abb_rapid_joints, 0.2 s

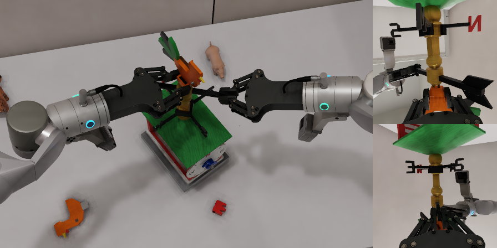R joints 96 46 -123 -76 -92 14 -41, 549 -84 295, 31 89 -34, -95 32 -1, 8. L joints -78 39 92 -71 103 0 36, 570 -9 326, 31 -92 -24, 95 32 -2, 26. Camera 183 39 1065, 39 -6 -92, -15 -99 0
T_ROB_R: MoveAbsJ [95.8,46.4,-123.1,-75.9,-91.8,14.0,-41.0], vmax, fine, tool0;
T_ROB_R: g_MoveTo 8.0;
T_ROB_L: MoveAbsJ [-77.6,38.7,92.0,-71.2,102.9,0.3,36.3], vmax, fine, tool0;
T_ROB_L: g_MoveTo 26.5;

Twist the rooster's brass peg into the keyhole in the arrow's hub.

T_ROB_R: g_MoveTo 0.0;
T_ROB_L: MoveAbsJ [-75.9,44.8,91.2,-87.3,100.8,-2.5,14.2], vmax, fine, tool0;
T_ROB_L: g_MoveTo 10.0;
